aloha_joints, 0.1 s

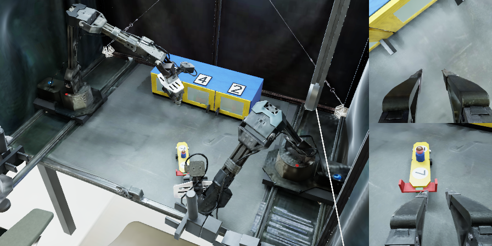R joints 60 36 11 -52 95 145, -195 -163 65, 83 44 -35, 48 -88 2, 23. L joints 12 12 16 11 48 -51, 115 50 91, 18 -22 -96, -57 -82 8, 28. Camera -963 -468 1076, 67 30 -68, 41 -91 0
[0.211, 0.206, 0.271, 0.187, 0.840, -0.887, 0.42, 1.050, 0.630, 0.192, -0.915, 1.659, 2.533, 0.35]

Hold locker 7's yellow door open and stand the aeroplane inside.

[0.192, 0.213, 0.297, 0.339, 0.867, -1.140, 0.41, 1.049, 0.630, 0.192, -0.916, 1.659, 2.533, 0.33]
